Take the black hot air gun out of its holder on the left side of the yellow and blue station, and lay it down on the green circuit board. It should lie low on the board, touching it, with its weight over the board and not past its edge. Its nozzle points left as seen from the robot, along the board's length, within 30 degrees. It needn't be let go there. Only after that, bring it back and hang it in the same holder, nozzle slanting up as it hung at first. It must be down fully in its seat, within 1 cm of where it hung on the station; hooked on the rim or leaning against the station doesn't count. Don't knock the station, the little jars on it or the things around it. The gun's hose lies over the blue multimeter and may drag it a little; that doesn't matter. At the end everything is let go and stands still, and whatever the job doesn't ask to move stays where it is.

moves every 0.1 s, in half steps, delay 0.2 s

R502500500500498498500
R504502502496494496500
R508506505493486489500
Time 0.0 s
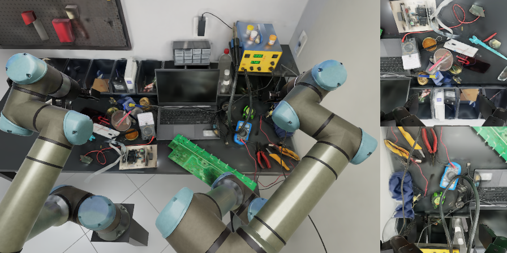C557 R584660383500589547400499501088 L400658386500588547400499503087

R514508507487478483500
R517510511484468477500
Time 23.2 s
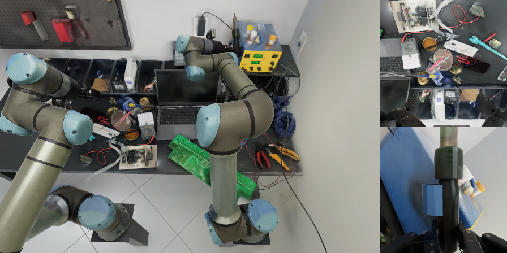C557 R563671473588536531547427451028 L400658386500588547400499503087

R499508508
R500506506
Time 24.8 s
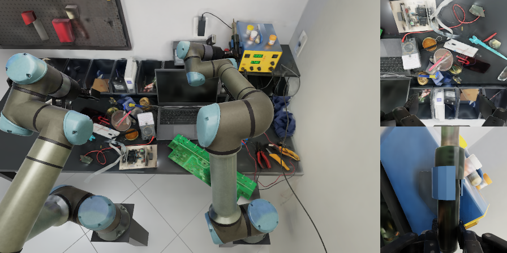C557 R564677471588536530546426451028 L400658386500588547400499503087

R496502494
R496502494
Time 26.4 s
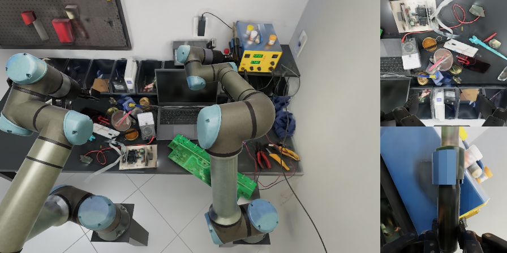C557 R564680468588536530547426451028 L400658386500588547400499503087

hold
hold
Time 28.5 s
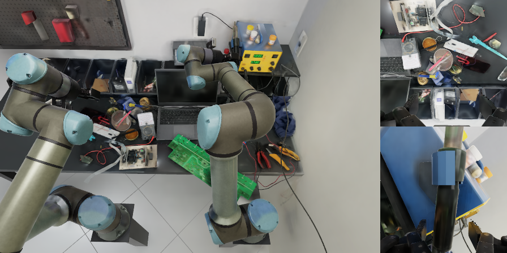C557 R564680468588536531547427451063 L400658386500588547400499503087

R439444461502500500513
R439444461
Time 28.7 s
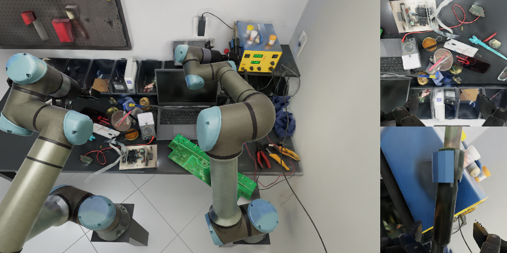C557 R561678465588537530547426451081 L400658386500588547400499503087

R446452466
R467470480
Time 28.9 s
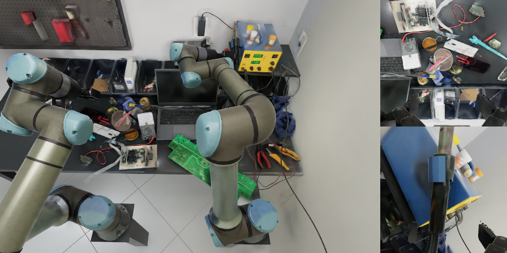C557 R555673462588537530547427451087 L400658386500588547400499503087

R484482493
R498492500
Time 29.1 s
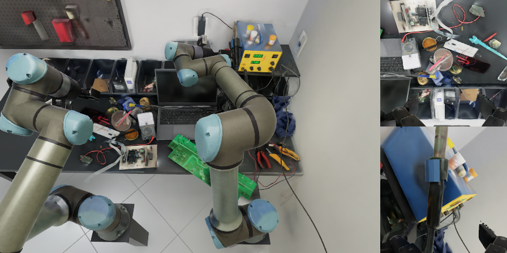C557 R551670459588537530547427451088 L400658386500588547400499503087

R498492500
R498494500
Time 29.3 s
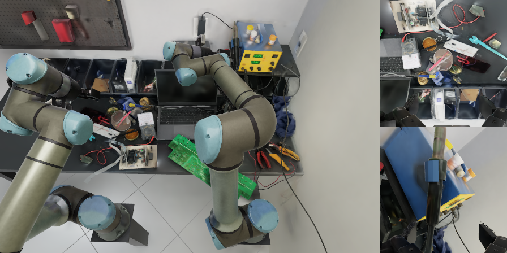C557 R550669459588536530547427451088 L400658386500588547400499503087

R498494500
R498496500
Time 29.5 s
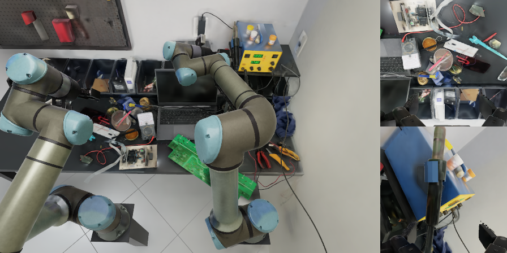C557 R550669459588536530547427451088 L400658386500588547400499503087

hold
hold
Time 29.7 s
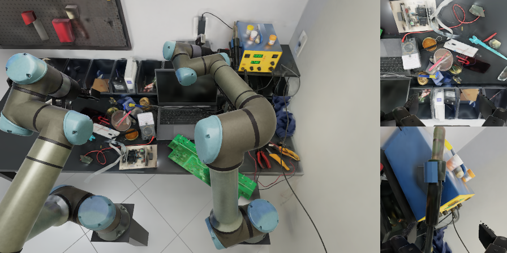C557 R550669459588536530547427451088 L400658386500588547400499503087

hold
hold
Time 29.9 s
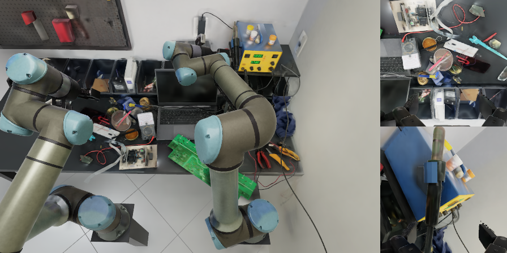C557 R550669459588536530547427451088 L400658386500588547400499503087

hold
hold
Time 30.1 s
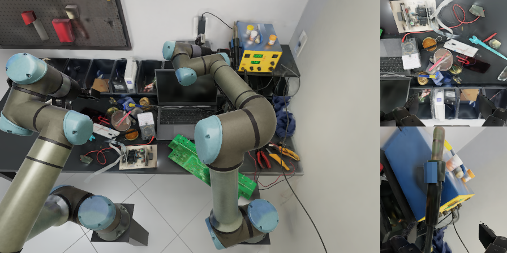C557 R550669459588536530547427451088 L400658386500588547400499503087

hold
hold
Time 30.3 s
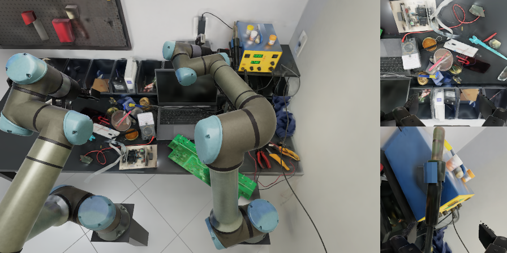C557 R550668459588536530547427451088 L400658386500588547400499503087

hold
hold
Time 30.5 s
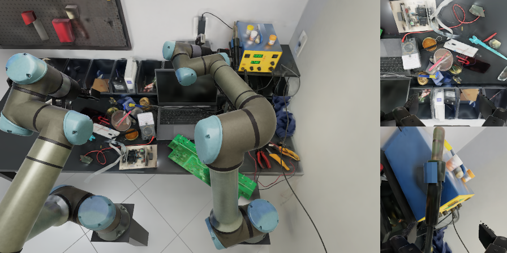C557 R550668459588536530547427451088 L400658386500588547400499503087

hold
hold
